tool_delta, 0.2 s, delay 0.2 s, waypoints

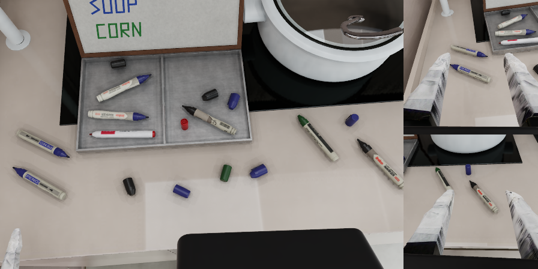R 362 506 54, -8 24 97, 100 8 6, 57. L -290 497 31, -3 17 98, 99 11 1, 56. Camera 684, 0 94 35, 100 0 0

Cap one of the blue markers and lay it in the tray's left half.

R569498562495472527473 L553494566494473519478
